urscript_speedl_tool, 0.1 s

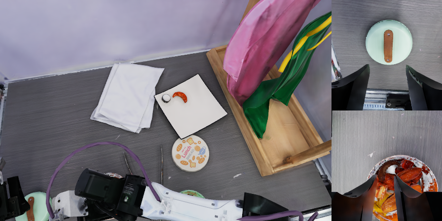R -196 678 13, -67 71 -21, -28 2 96, 29. L -428 667 10, -7 96 28, 96 -1 27, 57. Camera 769, 0 90 43, 100 0 0

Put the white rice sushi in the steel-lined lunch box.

speedl(in_tool([-0.087, 0.126, -0.105, -0.17, -0.04, 0.29]), a=5) # right
rq_move(120) # right
speedl(in_tool([0.000, 0.000, 0.000, 0.00, 0.00, 0.00]), a=5) # left
rq_move(87) # left
